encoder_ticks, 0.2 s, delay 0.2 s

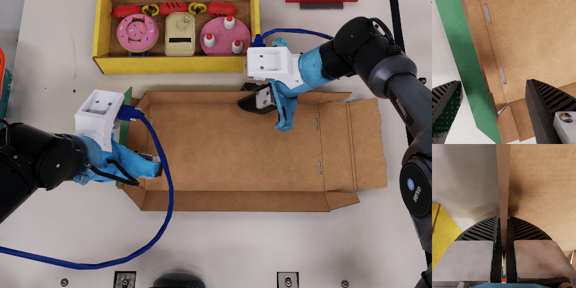R joints 7 122 -83 46 60 -107, 397 -80 167, -1 62 -78, -100 0 2, 2. L joints -28 86 -52 -9 44 -10, 266 120 204, 20 -22 -96, -23 -96 17, 66. Camera 122 -29 834, 27 1 -96, 0 -100 -1
2129,3439,1104,2568,2729,829,2,1725,3032,1462,1949,2552,1933,66

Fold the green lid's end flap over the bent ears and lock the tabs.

2124,3446,1093,2566,2738,830,0,1823,3045,1491,1704,2563,2133,35
